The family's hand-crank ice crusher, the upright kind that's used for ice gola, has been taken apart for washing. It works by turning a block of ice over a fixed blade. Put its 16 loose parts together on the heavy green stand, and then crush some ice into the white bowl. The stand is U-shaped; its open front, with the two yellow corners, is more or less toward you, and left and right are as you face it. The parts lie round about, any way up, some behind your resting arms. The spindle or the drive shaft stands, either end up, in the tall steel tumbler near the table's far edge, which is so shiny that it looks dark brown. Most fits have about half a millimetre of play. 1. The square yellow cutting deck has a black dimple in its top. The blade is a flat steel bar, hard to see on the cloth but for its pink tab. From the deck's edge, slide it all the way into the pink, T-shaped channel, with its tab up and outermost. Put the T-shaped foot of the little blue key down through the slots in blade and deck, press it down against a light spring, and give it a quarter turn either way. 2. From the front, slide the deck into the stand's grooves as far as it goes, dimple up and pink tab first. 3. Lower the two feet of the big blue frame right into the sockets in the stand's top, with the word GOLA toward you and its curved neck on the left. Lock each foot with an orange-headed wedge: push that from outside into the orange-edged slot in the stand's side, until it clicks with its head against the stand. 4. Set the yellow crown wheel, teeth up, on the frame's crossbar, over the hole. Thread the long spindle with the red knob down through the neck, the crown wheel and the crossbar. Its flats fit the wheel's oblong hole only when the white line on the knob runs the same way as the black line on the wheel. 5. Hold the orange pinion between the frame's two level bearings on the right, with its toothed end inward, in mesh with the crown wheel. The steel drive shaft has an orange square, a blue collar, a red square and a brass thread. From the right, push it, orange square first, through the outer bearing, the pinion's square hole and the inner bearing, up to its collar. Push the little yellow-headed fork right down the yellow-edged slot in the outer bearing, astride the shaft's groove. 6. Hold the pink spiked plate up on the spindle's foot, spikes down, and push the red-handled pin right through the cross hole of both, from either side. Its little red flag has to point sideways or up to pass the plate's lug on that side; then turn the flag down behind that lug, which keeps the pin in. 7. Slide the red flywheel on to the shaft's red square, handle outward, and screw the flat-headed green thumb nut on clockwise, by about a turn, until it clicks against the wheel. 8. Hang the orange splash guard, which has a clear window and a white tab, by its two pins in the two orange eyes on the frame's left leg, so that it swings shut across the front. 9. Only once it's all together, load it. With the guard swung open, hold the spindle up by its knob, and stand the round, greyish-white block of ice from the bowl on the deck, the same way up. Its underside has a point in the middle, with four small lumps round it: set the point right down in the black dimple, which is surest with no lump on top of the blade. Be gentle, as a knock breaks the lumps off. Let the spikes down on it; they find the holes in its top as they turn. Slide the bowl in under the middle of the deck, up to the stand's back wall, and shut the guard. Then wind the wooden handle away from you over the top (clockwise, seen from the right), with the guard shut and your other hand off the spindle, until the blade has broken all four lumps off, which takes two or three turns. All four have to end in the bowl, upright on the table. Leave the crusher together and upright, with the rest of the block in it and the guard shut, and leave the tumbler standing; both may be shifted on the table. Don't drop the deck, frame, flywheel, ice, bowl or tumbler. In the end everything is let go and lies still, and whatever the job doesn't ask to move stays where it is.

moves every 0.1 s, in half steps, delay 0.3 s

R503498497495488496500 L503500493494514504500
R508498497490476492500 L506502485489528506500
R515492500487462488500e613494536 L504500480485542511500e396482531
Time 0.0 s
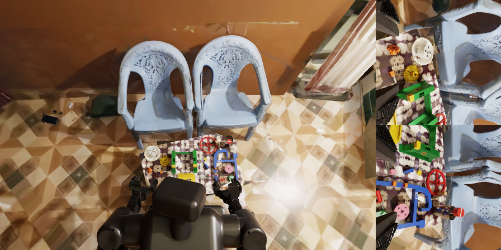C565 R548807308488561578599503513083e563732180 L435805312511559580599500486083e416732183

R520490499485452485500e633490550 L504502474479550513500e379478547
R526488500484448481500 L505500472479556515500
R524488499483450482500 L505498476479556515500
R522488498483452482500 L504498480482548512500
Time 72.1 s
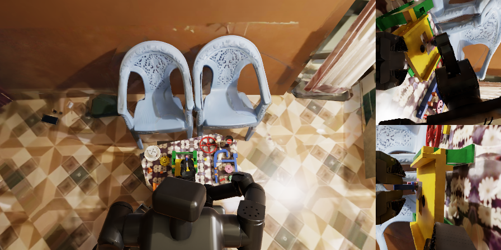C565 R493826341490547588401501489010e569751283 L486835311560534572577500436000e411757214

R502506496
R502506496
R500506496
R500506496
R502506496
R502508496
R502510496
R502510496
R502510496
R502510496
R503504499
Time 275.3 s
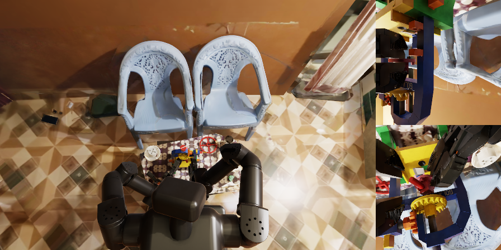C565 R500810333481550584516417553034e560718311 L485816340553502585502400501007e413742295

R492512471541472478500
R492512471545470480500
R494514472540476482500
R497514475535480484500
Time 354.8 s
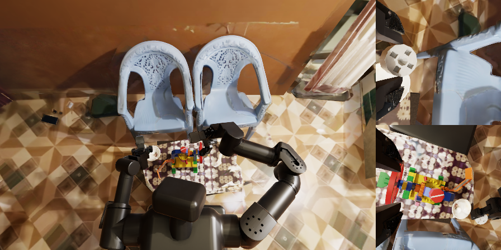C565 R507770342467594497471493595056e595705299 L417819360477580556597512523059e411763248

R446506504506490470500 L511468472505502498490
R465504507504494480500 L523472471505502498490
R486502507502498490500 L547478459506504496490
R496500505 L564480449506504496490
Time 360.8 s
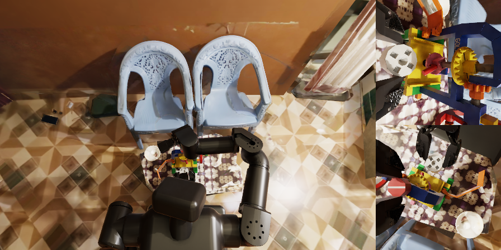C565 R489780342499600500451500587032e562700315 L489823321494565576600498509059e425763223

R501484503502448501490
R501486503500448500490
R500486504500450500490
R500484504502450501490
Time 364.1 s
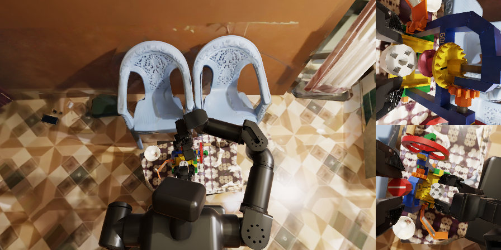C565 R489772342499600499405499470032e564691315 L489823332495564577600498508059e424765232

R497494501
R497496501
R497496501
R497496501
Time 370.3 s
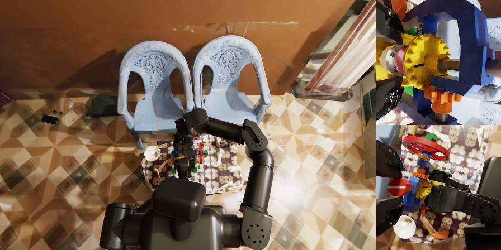C565 R489771342499600499405499470032e564691316 L489823343496565576600498508059e423766245

R502510494 L498502504
R502510494 L497500503
R502510494 L497500503
R502510494
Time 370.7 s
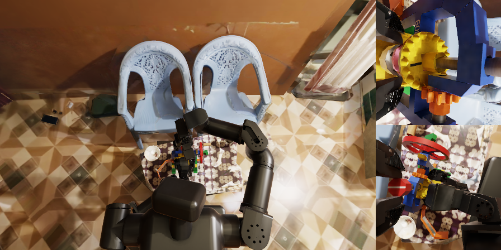C565 R489771342499600499405499470032e564691316 L490824343496565576600498508059e423766247

R502508494
R503506497
R503504497
R502504496
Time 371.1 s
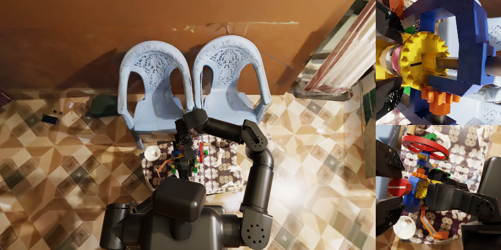C565 R489771342499600499405499470032e564691316 L490824343496565576600498508059e423766247

R502504496
R502504496
R503504497
R503502497
R503502497 L497500501504498502490
R503502497 L497502501
R503502497 L498502499506498500490
L501502498507498499490
L502504494e493498506
L502504494504500502490e492498510
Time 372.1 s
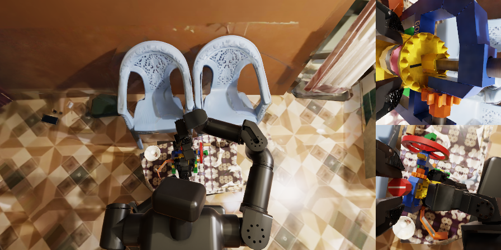C565 R489772342499600499405499470032e564691316 L489824344494563577600498509059e423766247

hold
hold
hold
hold
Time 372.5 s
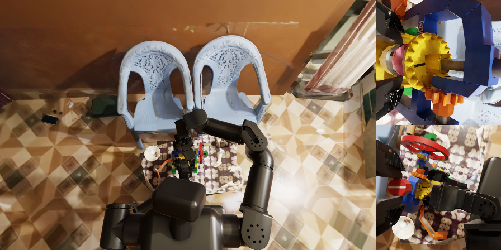C565 R489772342499600499405499469032e564691316 L490824343494561579599498510059e422766247

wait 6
L498500499
L497502497
L497504497
L499506497
L501508498
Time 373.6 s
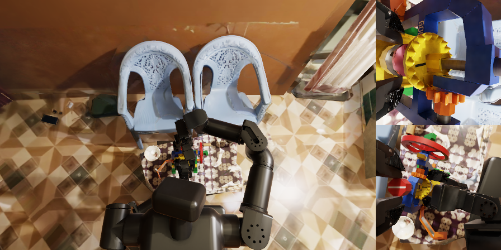C565 R489772342499600499405499469032e564691316 L489824343494560580600498509059e422766248

L502508496
L502504496e495498511
L502504496e495498511
hold
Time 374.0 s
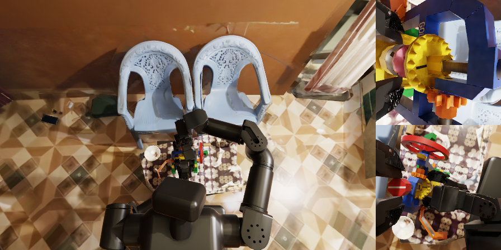C565 R489772342499600499405499469032e564691316 L489825343494560580600498509059e422765248

hold
hold
L500502500500500500514
L500502500500500500506
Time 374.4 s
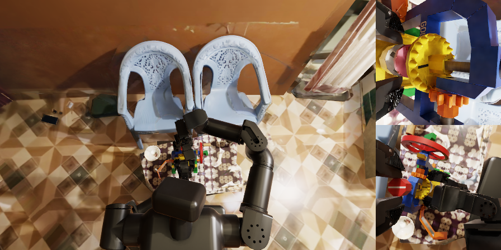C565 R489772342499600499405499469032e564691316 L489825343494560580600498509059e421765249

L500500500500500500505
hold
hold
hold
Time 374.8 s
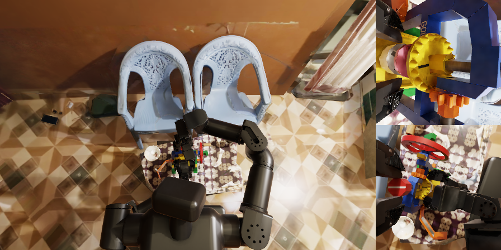C565 R489772342499600499405499469032e564691316 L489825343494560580600498509064e421765249

hold
L500496494
L501492487
L504476465
L505464446
L509462441
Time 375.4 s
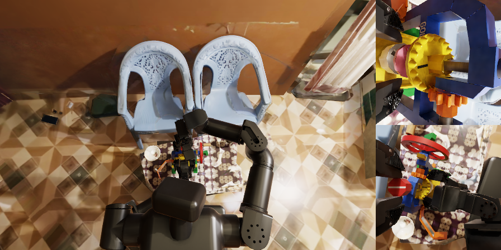C565 R489772342499600499405499469032e564691316 L489824343494560580600498510064e421765248

L507468447
L505478461
L503484471
L502492484
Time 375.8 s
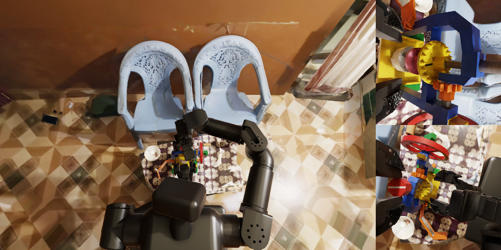C565 R489772342499600499405499469032e564691316 L490818334493560580600498510064e418765244

L501500492e503500486
L500502496
hold
L507498499
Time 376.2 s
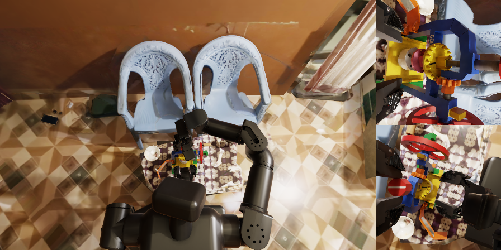C565 R489772342499600499405499469032e564691316 L490815330494560580600498509064e417764242

L506498500
L506498500
L506498500
L507498499
L507498499
L505500498
L504500500
L504500500
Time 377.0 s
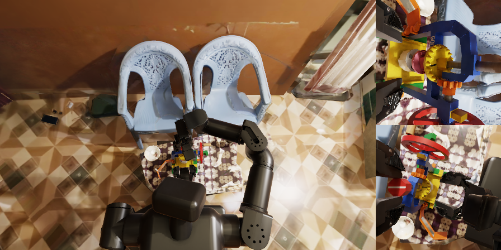C565 R489772342499600499405499469032e564691316 L490815329493560580600499509064e417764241

L504500500
L504500500
L504500500
hold
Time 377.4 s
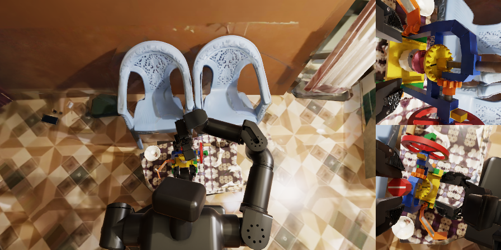C565 R489772342499600499405499469032e564691316 L490815329493560580600499509064e417764241

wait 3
R499506502
R498510504502502501490
R499516502
R499516502
R499510502
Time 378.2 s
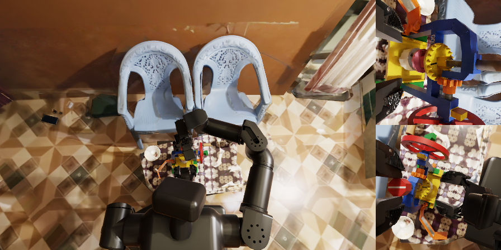C565 R489773342499600499405499470032e564692316 L490815329494560580600498509064e417765241

R498510504
R498514504
R499514502
R499510502
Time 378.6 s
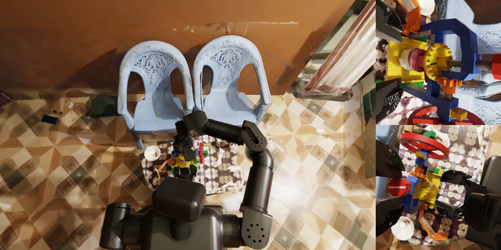C565 R489774341499600499405499470032e564693316 L490815329494560580600498509064e417765241

R498508504
R498510504
R499508502
R499502502e500512500
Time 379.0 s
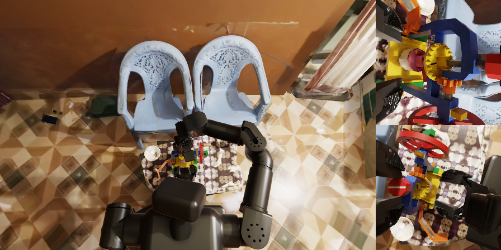C565 R489776341499600499405499470032e564694316 L490815329494560580600498509064e417765241

R498500504
R498500504
hold
hold
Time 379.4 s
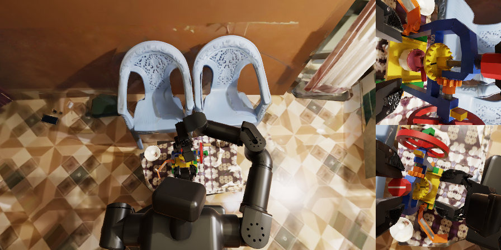C565 R489777341499600499405499470032e564695315 L490815329494560580600498509064e417765241

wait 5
R499498502500500500515
R499498502500500500515
R499498502500500500514
R500498500500500500507
R498498499
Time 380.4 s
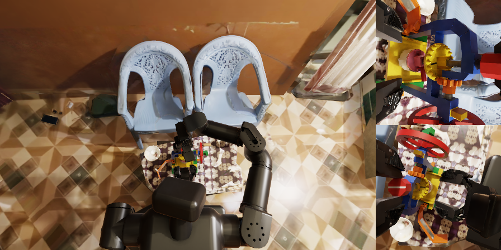C565 R489778342499600499405499470036e564696315 L490815329494560580600498509064e417765241

hold
hold
hold
R498484499
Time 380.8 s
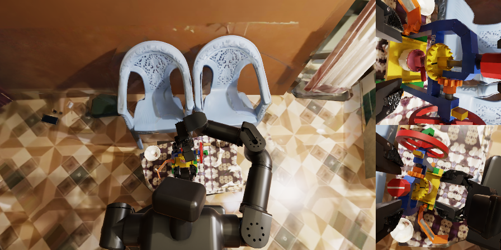C565 R489778342499600499405499470046e564695315 L490815329494560580600498509064e417765241

R498470499
R499458502
R501456503
R501464503
R501474503
R502488501 L469492502498512510494e467492495
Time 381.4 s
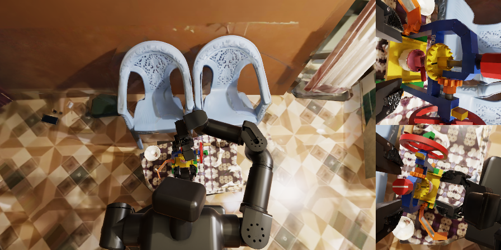C565 R489771342499600499405499470046e564693315 L490815329494560580600498509064e417764241

R502496501 L439482507497522518494e431480504
L392474516498532532483
L372466521497542538485
L361460527498544540477
